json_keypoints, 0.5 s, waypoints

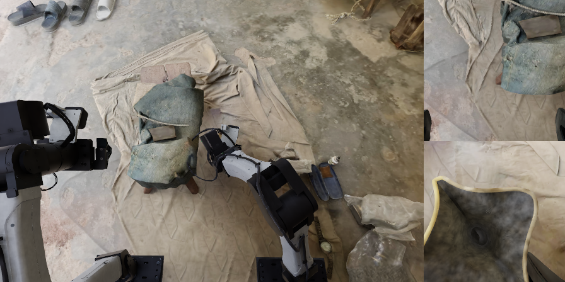R 417 -68 167, 57 -19 -80, -21 -97 8, 49. L 272 295 491, 47 0 -88, 1 -100 0, 98. Camera 56 -10 1031, 41 1 -91, 1 -100 0
{"right": {"points": [348.8, -45.2, 263.0, 424.4, -34.0, 164.3, 409.8, -101.3, 169.7]}, "left": {"points": [215.7, 294.5, 597.0, 272.4, 235.9, 490.9, 271.8, 354.1, 491.2]}}

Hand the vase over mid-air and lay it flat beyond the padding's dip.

{"right": {"points": [348.7, -39.1, 264.4, 427.9, -18.5, 167.2, 411.1, -100.4, 172.2]}, "left": {"points": [215.8, 294.5, 597.0, 272.5, 235.9, 491.0, 271.8, 354.1, 491.2]}}
